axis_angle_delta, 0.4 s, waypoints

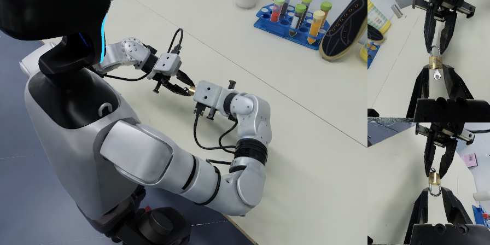R 287 -13 98, 8 88 -47, 73 27 62, 20. L 276 29 95, 43 -72 -54, -90 -28 -35, 23. Camera -121 -357 669, 43 44 -79, 71 -70 0

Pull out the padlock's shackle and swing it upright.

right position: -0.2 -0.2 -0.1; rotation: 0.24 -0.97 0.08 19.5; gripper: 0.0
left position: 0.2 0.1 -0.4; rotation: -0.26 0.96 -0.10 17.4; gripper: 0.0
